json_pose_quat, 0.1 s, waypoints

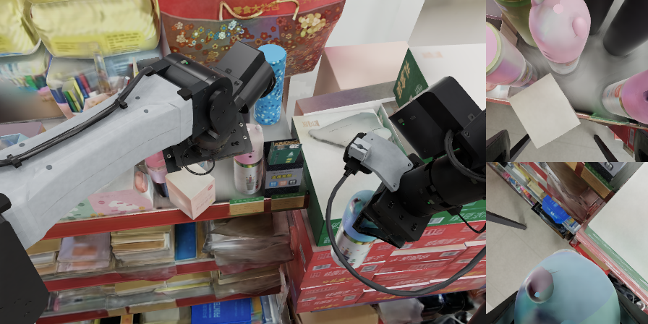R 187 -171 196, 30 29 -91, 69 -72 0, 59. L 346 61 186, 50 9 -86, 18 -98 0, 85. Camera -62 48 670, 61 -8 -79, -13 -99 0
{"right": {"position": [0.187, -0.171, 0.196], "rotation": [0.080, -0.906, -0.366, -0.196], "gripper": 0.059}, "left": {"position": [0.346, 0.061, 0.186], "rotation": [0.025, -0.961, -0.089, -0.260], "gripper": 0.085}}

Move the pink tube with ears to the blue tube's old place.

{"right": {"position": [0.186, -0.170, 0.195], "rotation": [0.083, -0.904, -0.371, -0.195], "gripper": 0.048}, "left": {"position": [0.341, 0.055, 0.194], "rotation": [-0.017, -0.966, 0.103, -0.235]}}
